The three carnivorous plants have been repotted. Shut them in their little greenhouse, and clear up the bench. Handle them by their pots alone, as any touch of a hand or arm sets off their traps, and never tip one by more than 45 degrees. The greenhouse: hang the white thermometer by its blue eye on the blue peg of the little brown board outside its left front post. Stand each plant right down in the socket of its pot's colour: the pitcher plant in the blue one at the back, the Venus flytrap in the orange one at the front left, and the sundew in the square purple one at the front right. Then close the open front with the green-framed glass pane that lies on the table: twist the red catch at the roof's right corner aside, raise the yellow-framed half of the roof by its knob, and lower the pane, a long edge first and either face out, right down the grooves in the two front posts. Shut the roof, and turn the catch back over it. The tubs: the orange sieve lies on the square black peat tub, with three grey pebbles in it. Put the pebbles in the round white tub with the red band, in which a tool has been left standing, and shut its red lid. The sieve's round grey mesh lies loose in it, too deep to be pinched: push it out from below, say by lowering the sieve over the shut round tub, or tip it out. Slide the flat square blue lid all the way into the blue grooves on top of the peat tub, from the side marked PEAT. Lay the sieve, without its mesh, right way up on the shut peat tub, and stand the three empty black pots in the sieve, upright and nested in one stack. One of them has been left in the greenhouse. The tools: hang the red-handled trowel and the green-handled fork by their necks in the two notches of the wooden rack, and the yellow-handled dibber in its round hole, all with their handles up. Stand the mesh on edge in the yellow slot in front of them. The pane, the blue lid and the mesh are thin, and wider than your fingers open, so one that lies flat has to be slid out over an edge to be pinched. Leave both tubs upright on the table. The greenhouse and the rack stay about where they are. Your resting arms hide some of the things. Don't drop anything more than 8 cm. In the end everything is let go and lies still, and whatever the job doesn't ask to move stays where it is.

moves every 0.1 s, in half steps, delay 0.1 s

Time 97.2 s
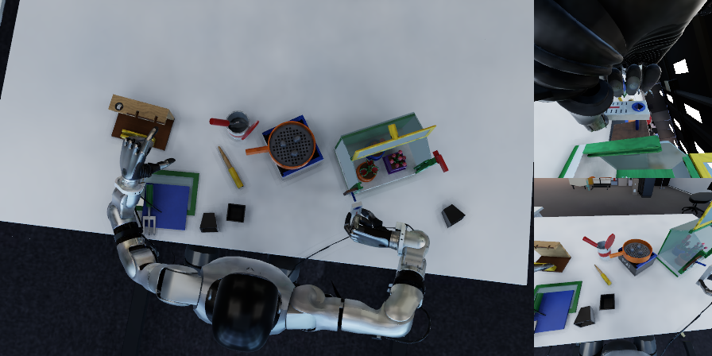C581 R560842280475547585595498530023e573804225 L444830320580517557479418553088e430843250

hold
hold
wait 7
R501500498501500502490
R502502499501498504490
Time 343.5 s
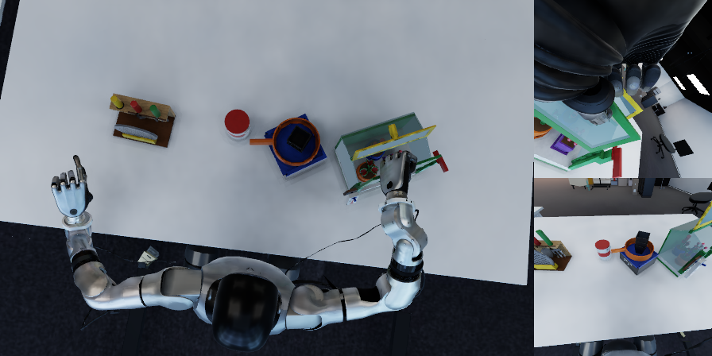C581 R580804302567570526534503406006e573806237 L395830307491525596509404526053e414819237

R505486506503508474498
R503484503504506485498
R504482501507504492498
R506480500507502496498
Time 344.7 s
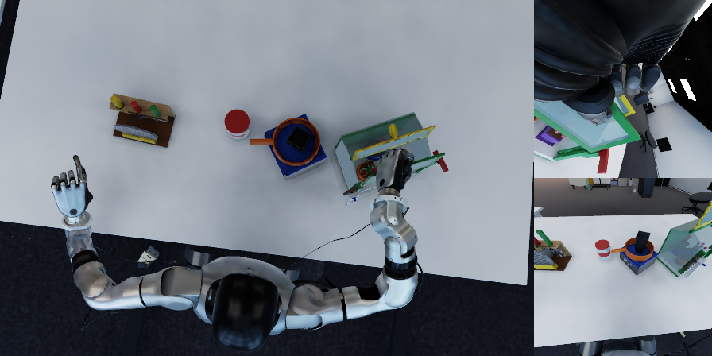C581 R580803303577559524530499405006e573806237 L395830307491525596509404526053e414819237

hold
R498502499
R498504499
R498504499502498501498
R498504499
R498502499504498499498
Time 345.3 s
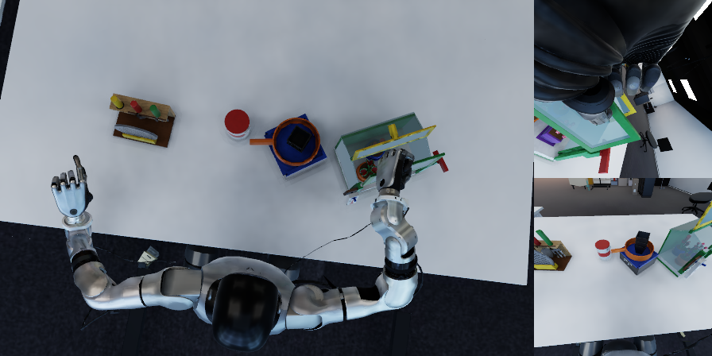C581 R580803303577559524530500405006e573807237 L395830307491525596509404526053e414819237

R498502499
R499502498504500499498
R499502498506498500498
hold
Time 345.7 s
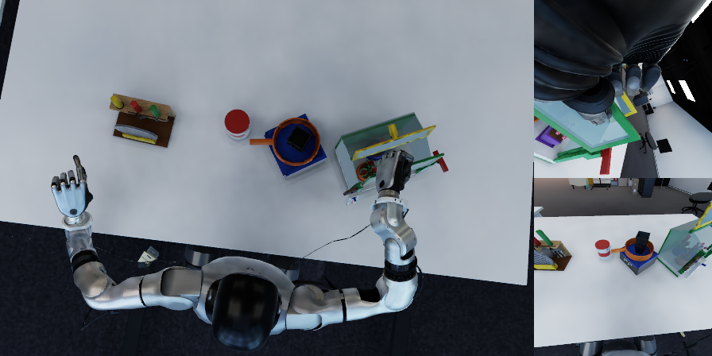C581 R580804302576559526531502405006e573807236 L395830307491525596509404526053e414819237

R498500499
hold
hold
hold
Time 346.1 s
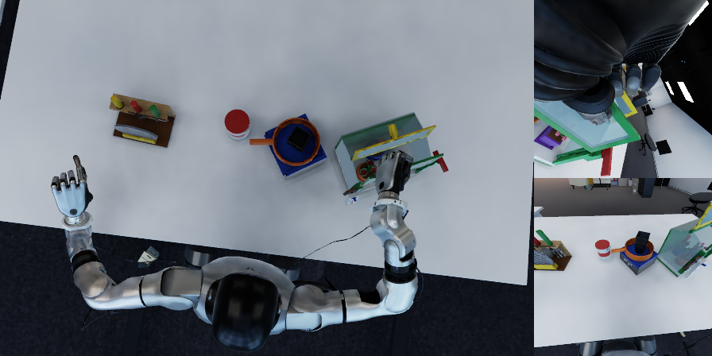C581 R580805302576559528532503405006e573808235 L395830307491525596509404526053e414819237

hold
R500504500
R498508499
R498508499
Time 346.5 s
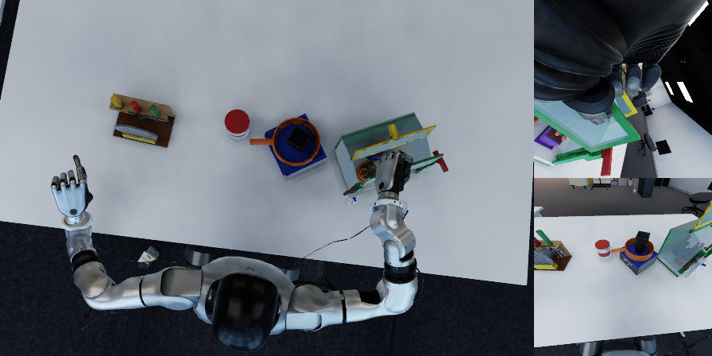C581 R580805302576558528532503405006e573808234 L395830307491525596509404526053e414819237

R498504499
R500504500
R500504500
R500506500
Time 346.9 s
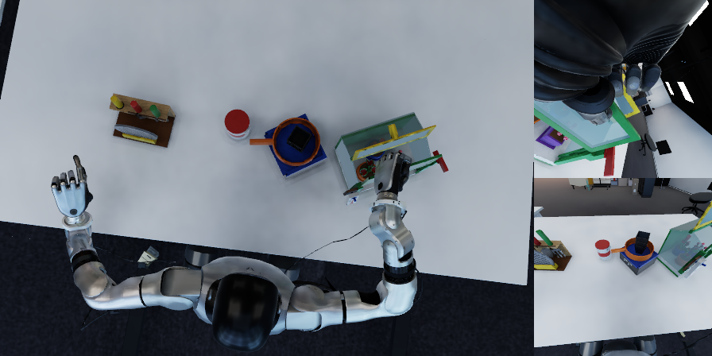C581 R580806302576558528532503405006e574809234 L395830307491525596509404526053e414819237

R500506500
R502510501
R502510501
R500510500
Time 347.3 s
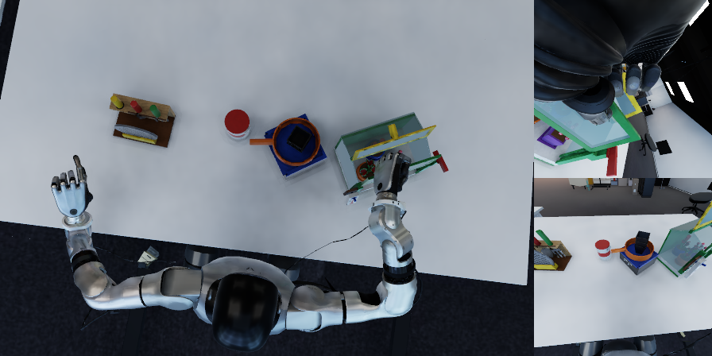C581 R580808302576559528532503405006e574809233 L395830307491525596509404526053e414819237

R500510500
R500512500
R500512500
R500506500
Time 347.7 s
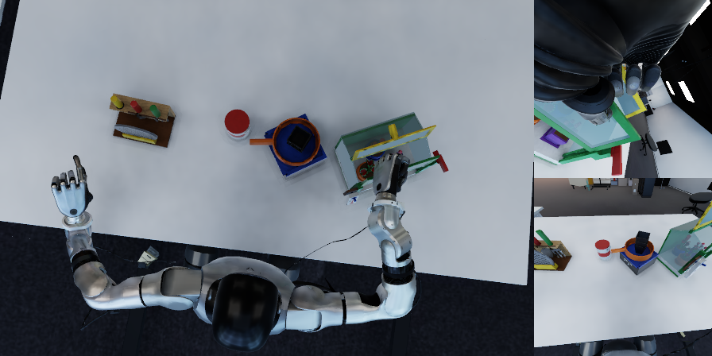C581 R580811302576559528532503405006e574810233 L395830307491525596509404526053e414819237

hold
hold
hold
R500508500
R502520501
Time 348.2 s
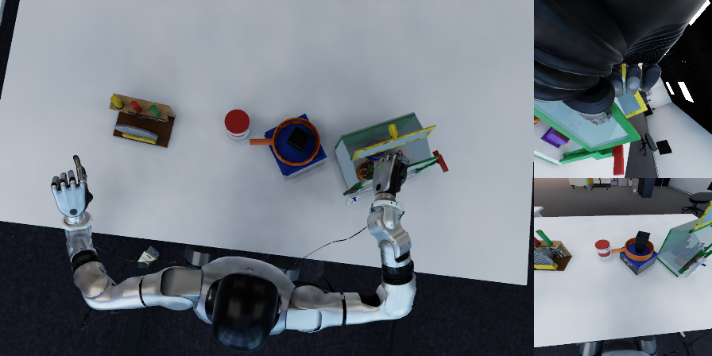C581 R580811302576558528532503405006e574811232 L395830307491525596509404526053e414819237

R502538501
R500546500
R500556500
R499556502
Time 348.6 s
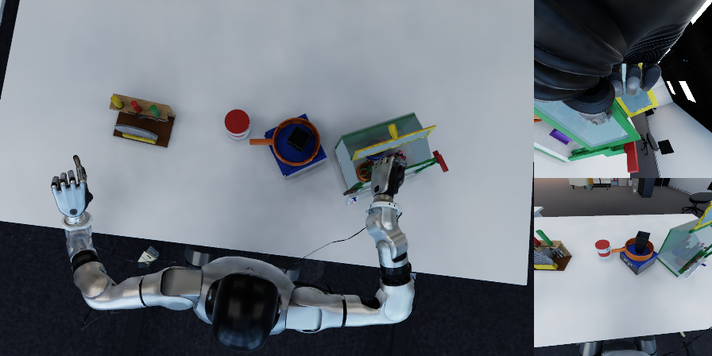C581 R580819302576559527532503405006e574814230 L395830307491525596509404526053e414819237

R499554502
R501552502
R499540502
R499530502
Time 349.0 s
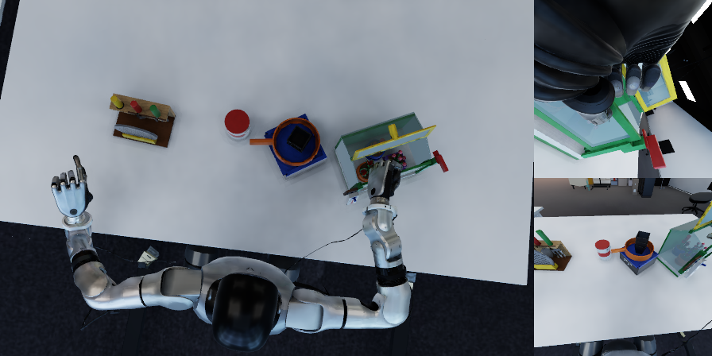C581 R580829302576559528532504405006e573818228 L395830307491525596509404526053e414819237

R500526500
R500524500
R500516500
R500512500
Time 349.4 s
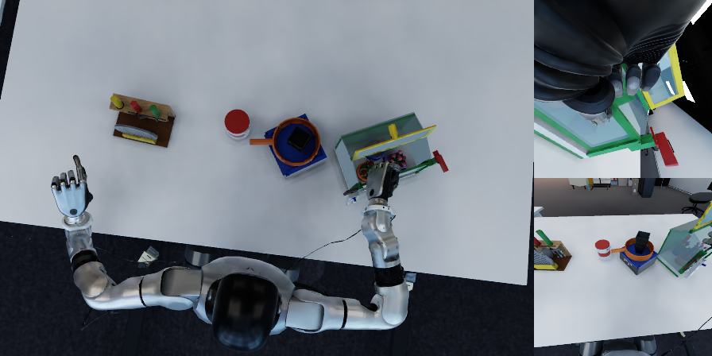C581 R580833302576558528532504405006e573821227 L395830307491525596509404526053e414819237

R500506500
R500504500
hold
hold
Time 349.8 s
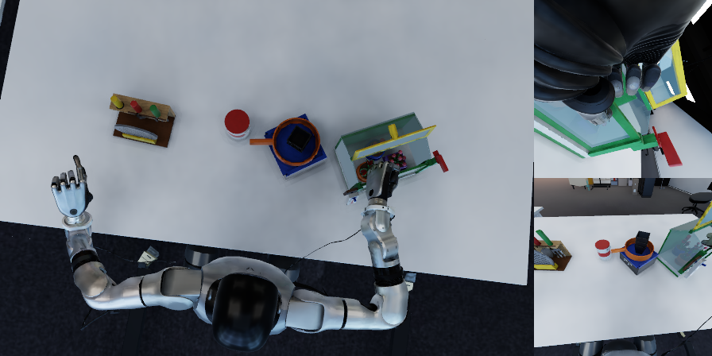C581 R580833302576558528532504405006e573821227 L395830307491525596509404526053e414819237

R500502500500500500519
R500502500500500500519
R500502500500500500510
R498504499
R498504499
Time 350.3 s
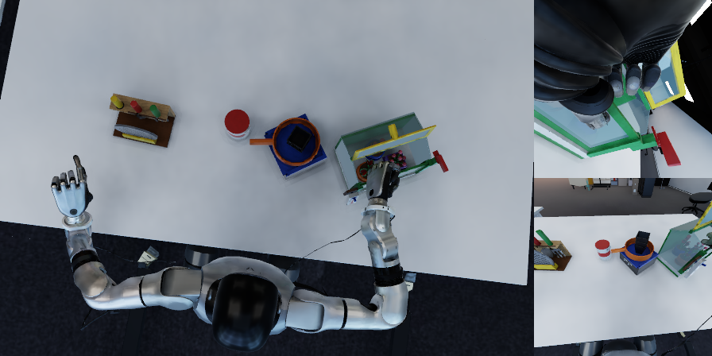C581 R580833302576558528532505405016e573821227 L395830307491525596509404526053e414819237

R499504498
hold
hold
hold
hold
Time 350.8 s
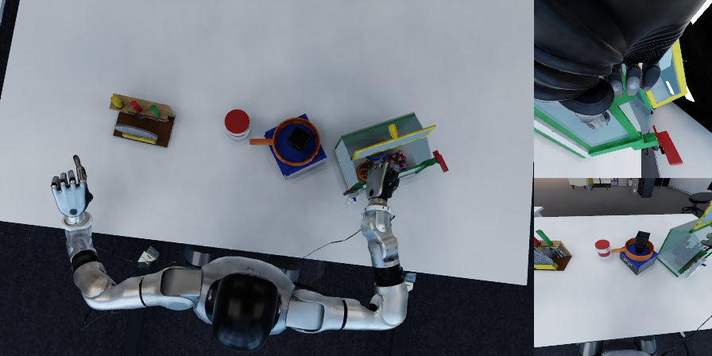C581 R580834302576558528532504405016e573821227 L395830307491525596509404526053e414819237

R497480497
R497462495
R495448494
R493444496
R490438493503502511500
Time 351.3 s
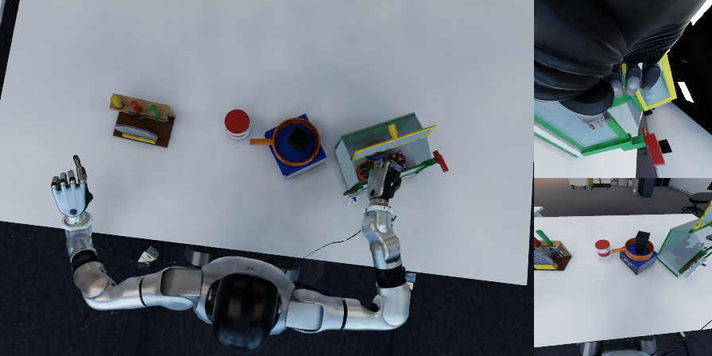C581 R580827301577557528531504405016e573818227 L395830307491525596509404526053e414819237

R486434490505506518500
R486436490510508530515
R488438492516512538515
R494440500522514554521
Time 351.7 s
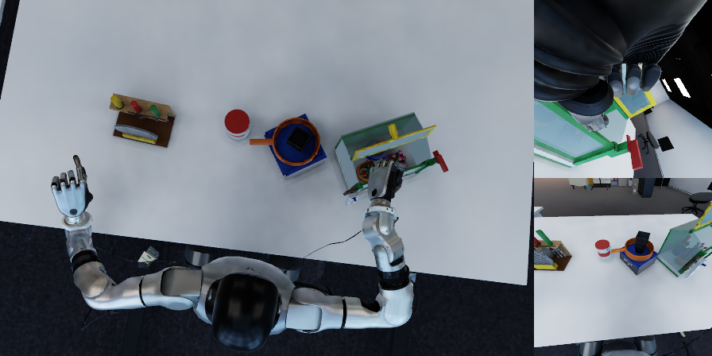C581 R577816300572564528528511405025e574814228 L395830307491525596509404526053e414819237

R498438508527516564517
R502448515528516577521
R506458521527516581516
R509470526522514583511
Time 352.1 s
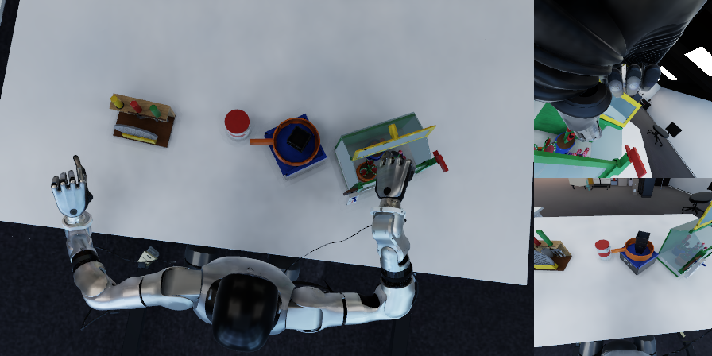C581 R577805302548581535511534406051e574814233 L395830307491525596509404526053e414819237

R510478530518512582505
R509492534509510576500
R507500533501508567500
R504510530493504554500
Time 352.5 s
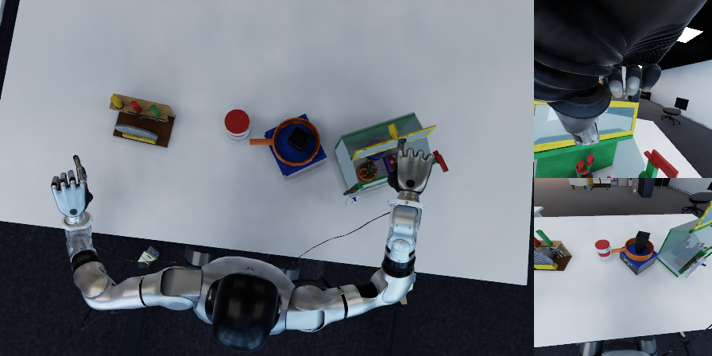C581 R578801307510590542486543411057e572815240 L395830307491525596509404526053e414819237

R500514527489502547500
R498516522488502534500
R497516518487502523500
R497512512492500512500
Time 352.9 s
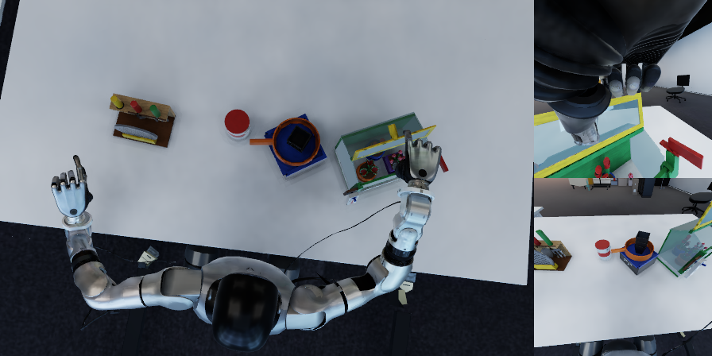C581 R579802311488592538473534410057e571814245 L395830307491525596509404526053e414819237

R496506507496498505500
R495504503
R493502502
R493500504
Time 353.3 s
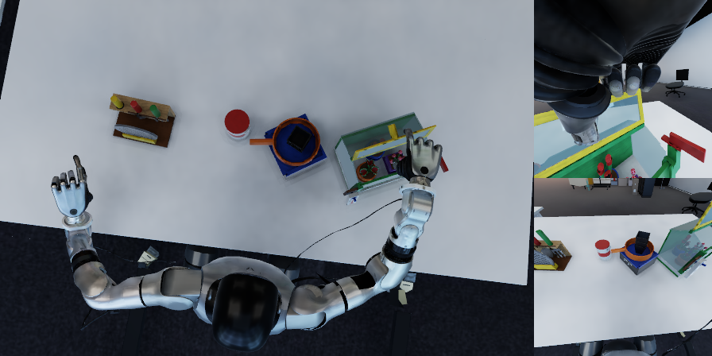C581 R579803312485592536472530409057e570813246 L395830307491525596509404526053e414819237

R493500504
R495500503
hold
hold
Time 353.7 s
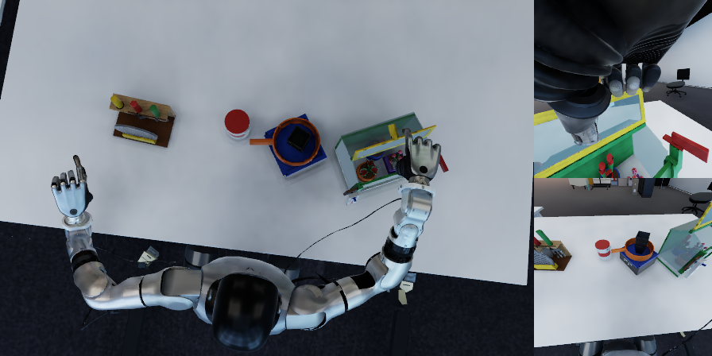C581 R579803312484592535472530409057e570814246 L395830307491525596509404526053e414819237

hold
hold
R501514504
R504532509
R507528496498500501500
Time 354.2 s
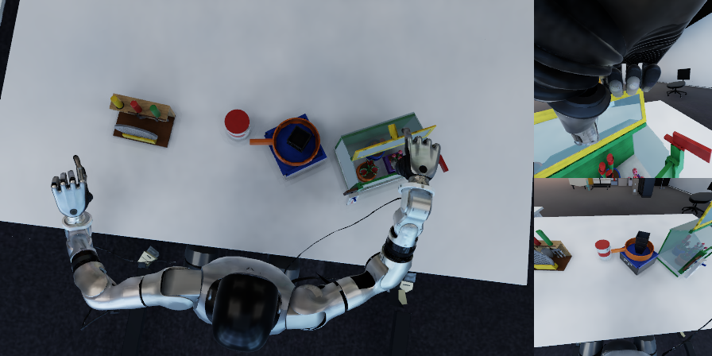C581 R579805313484592535472530409057e570814246 L395830307491525596509404526053e414819237

R510510480496500501500
R513496464495502503500
R513494456493502502500
R514498452493504504500
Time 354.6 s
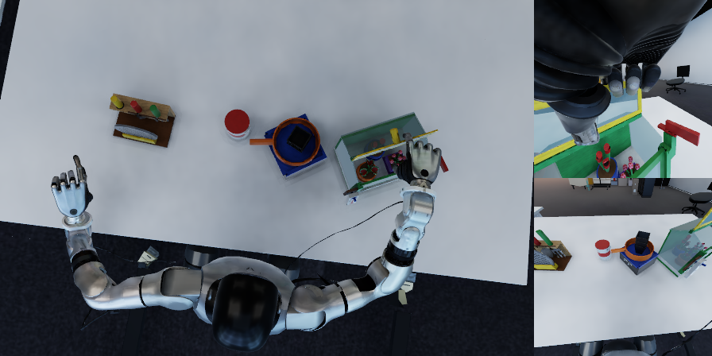C581 R580808310483593532472527408057e571815243 L395830307491525596509404526053e414819237

R514502452493504504500
R513508454494504505500
R512510458495502503500
R509516461495502503500
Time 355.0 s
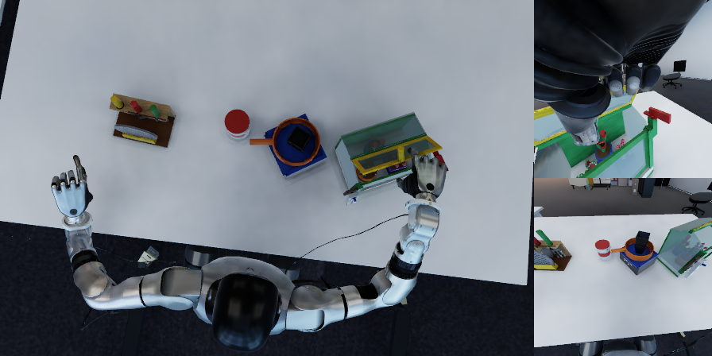C581 R583809302481594528469521407057e573816237 L395830307491525596509404526053e414819237

R510516465495502503500
R509522469495502503500
R508524471495504503500
R507530475493504502500
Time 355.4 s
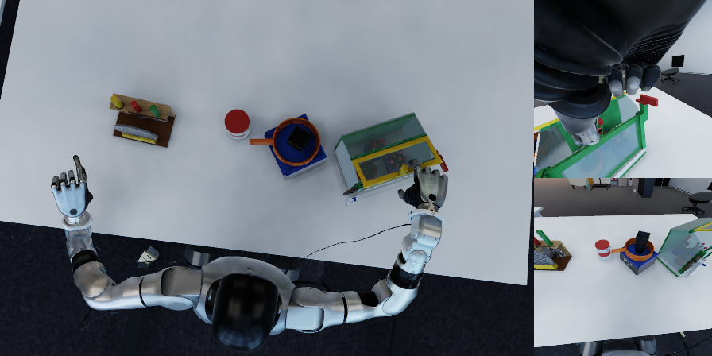C581 R584814296479595524467516407057e573818232 L395830307491525596509404526053e414819237

R506532479496504501500
R504538487495504503500
R502542494493504502500
R502534499494504500500
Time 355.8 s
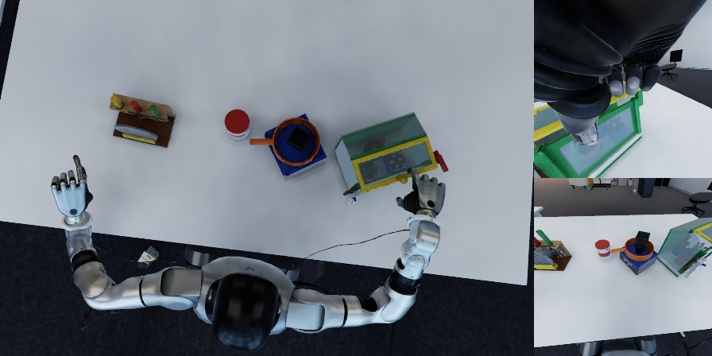C581 R584821293477595521466512407057e573821229 L395830307491525596509404526053e414819237

R504532501494504500500
R504522501
R504512499
R505506497
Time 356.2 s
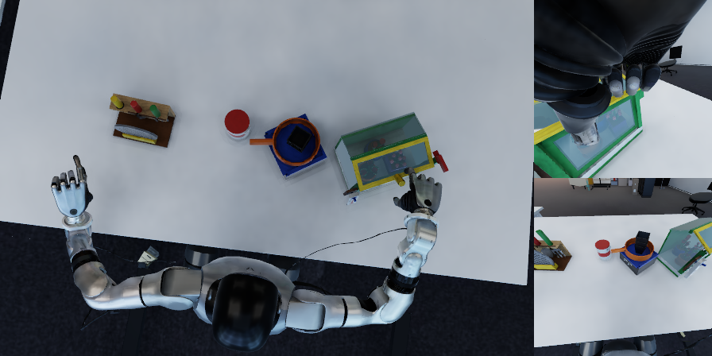C581 R584825294475595519465510407057e572823228 L395830307491525596509404526053e414819237

R506506495
R506506495
R506506495
R506506495
R505506497
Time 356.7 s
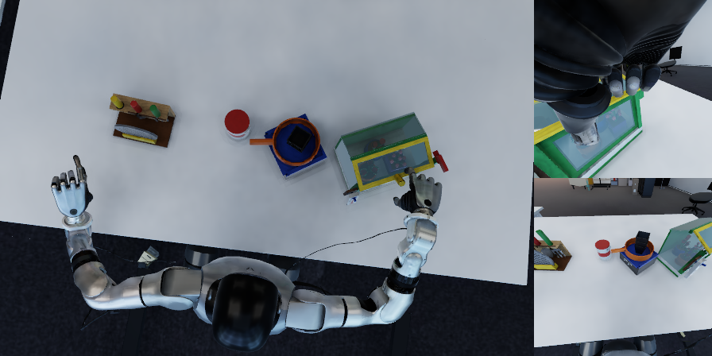C581 R584825294476595519465510407057e572823228 L395830307491525596509404526053e414819237

R503504497
R503504497
R501484496
R500464494
R511458491501508498509
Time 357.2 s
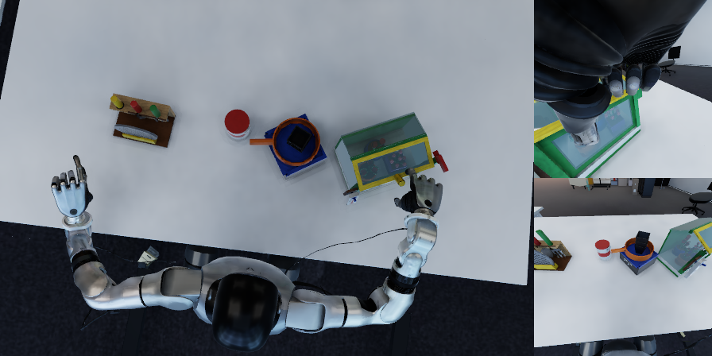C581 R585824293477596518464508407057e573822228 L395830307491525596509404526053e414819237

R520462489504512495509
R527474485502516494520
R534478483502518492518
R542486479502518492514
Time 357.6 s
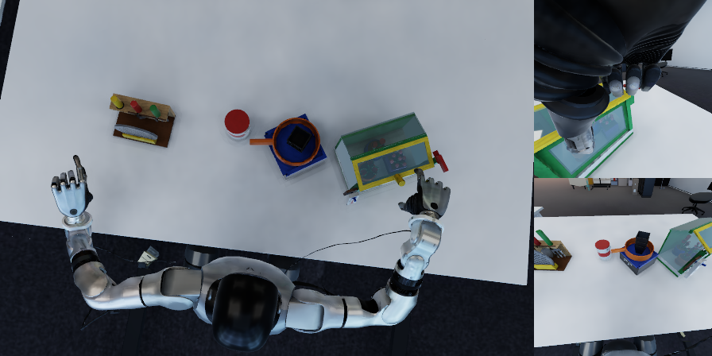C581 R588820291481597518457508410075e573819227 L395830307491525596509404526053e414819237

R548490479502520492507
R542492483504516493500
R534492489504514493500
R520492495506508495500
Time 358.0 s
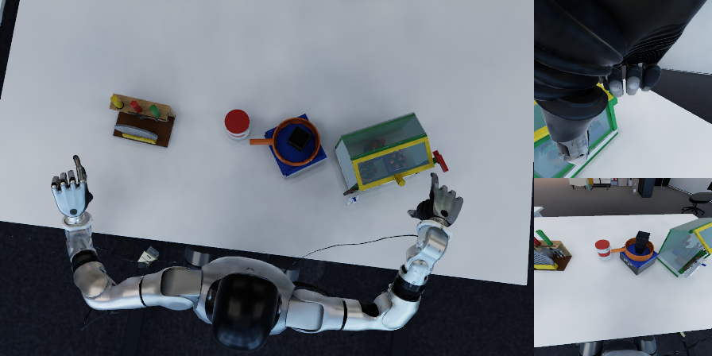C581 R595820287486597518448508415084e573818225 L395830307491525596509404526053e414819237

R511490499505504497500
R504488499
R502490501
R502490501
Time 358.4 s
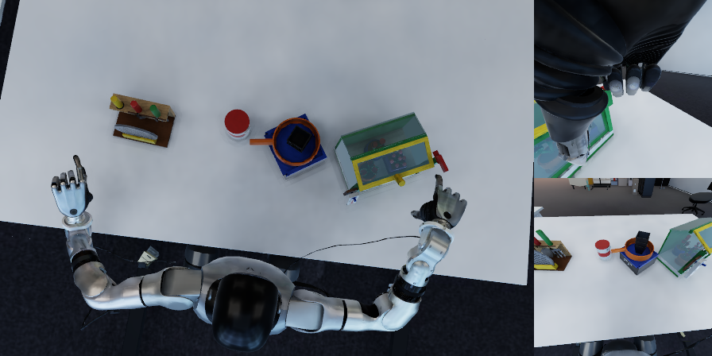C581 R597820287488597519446509416084e573818225 L395830307491525596509404526053e414819237

R501490502
R501492502
R500494500
hold
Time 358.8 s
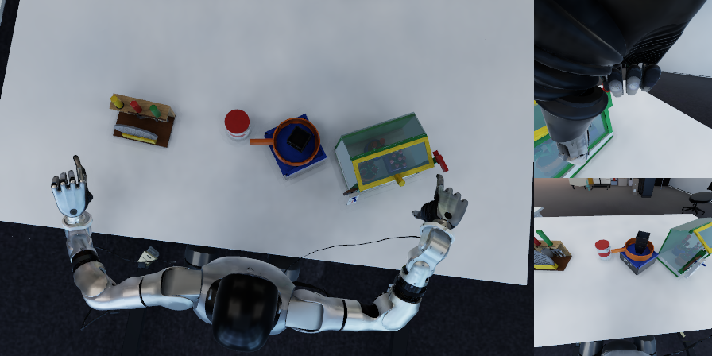C581 R597819287488597520446511417084e573818225 L395830307491525596509404526053e414819237

hold
hold
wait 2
R505516512
R512532522
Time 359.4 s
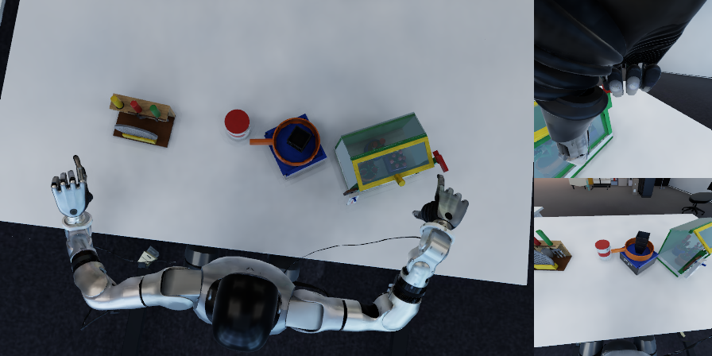C581 R597819287489597521446511417084e573817225 L395830307491525596509404526053e414819237

R520530523
R525520516
R528512512
R528508510
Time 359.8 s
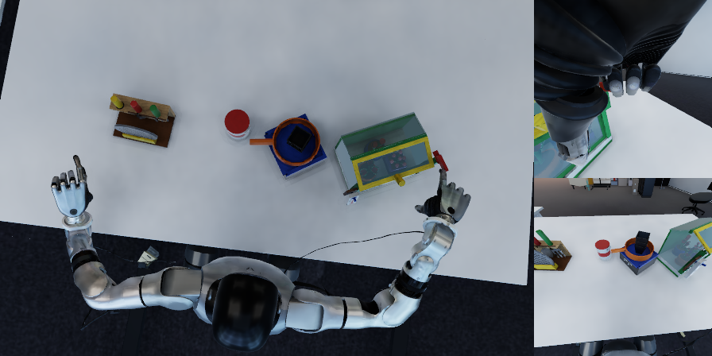C581 R600822291488597522446512416084e573817227 L395830307491525596509404526053e414819237

R527508514
R525510516
R521508521
R516512523498500499500
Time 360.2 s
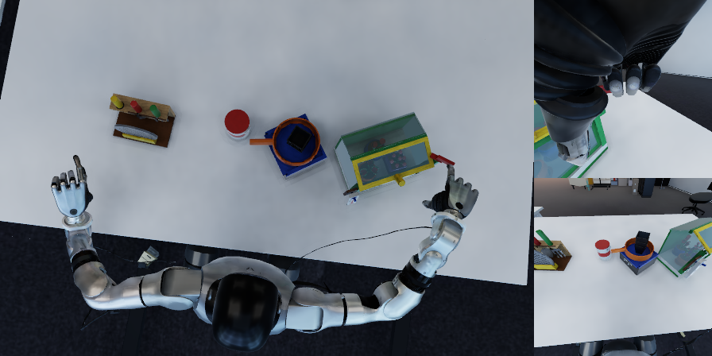C581 R604822293489597522446513417084e574816231 L395830307491525596509404526053e414819237

R510514524
R504514522
R500510515
R500510508
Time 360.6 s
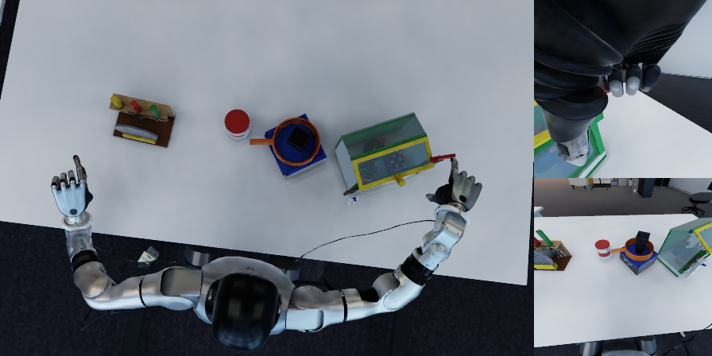C581 R606822297489597522446513417084e573815236 L395830307491525596509404526053e414819237

R499508504
R497506503
R497504503
R497504503
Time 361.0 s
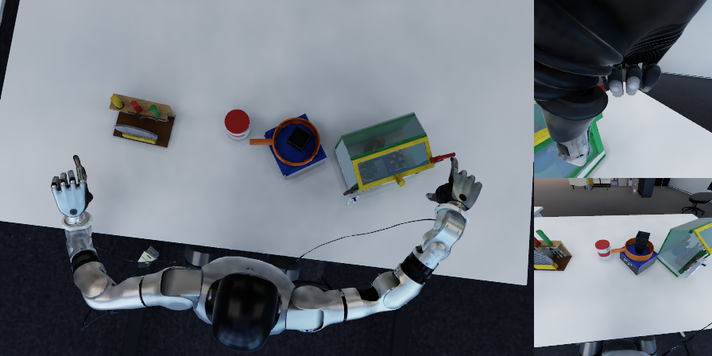C581 R606823297489597522446512417084e573815236 L395830307491525596509404526053e414819237

R497502503
hold
hold
hold
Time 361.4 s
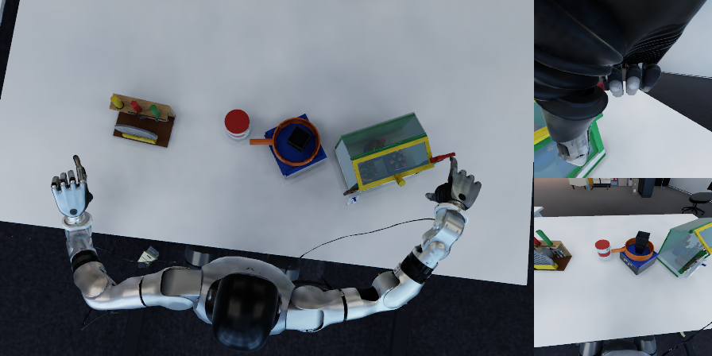C581 R606823297489597521446512417084e573815236 L395830307491525596509404526053e414819237

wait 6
R493482490
R485466479
R464464467491490502500
R449466460484480504500
R442480464484472506500
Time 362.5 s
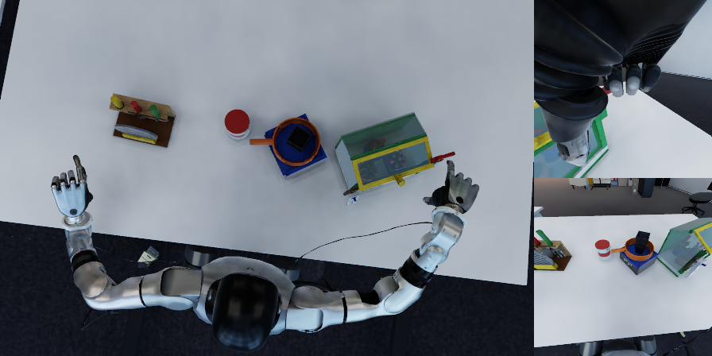C581 R602819294489598517449509414084e574813233 L395830307491525596509404526052e414819237

R440494470485472508500
R452502478491478510500
R463498483498484508500
R482496491500492506500
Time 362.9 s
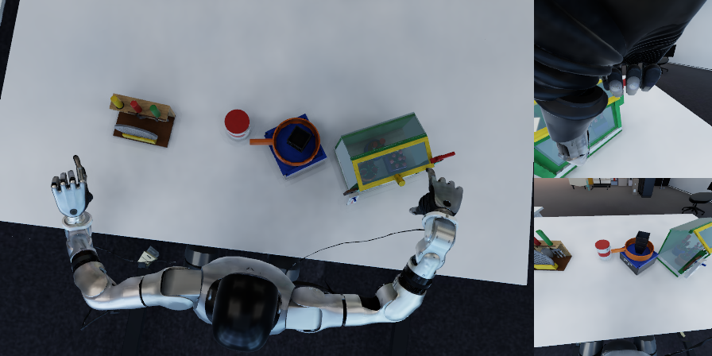C581 R593818289483598507462500407084e574812230 L395830307491525596509404526052e414819237

R493494494
R501494496
R504498495
R504498495
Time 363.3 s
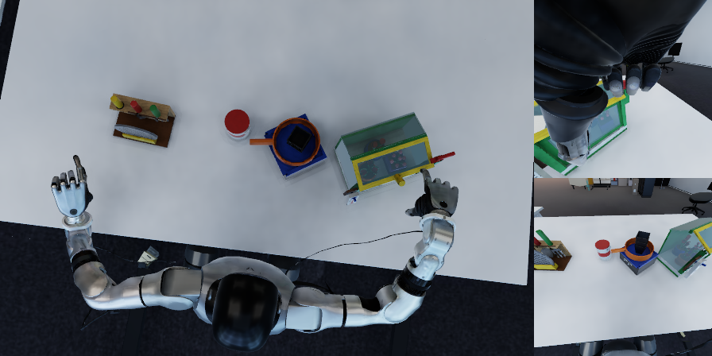C581 R591818289481598506465500406084e574813229 L395830307491525596509404526052e414819237

R504498495
R503500497
R503500497
hold
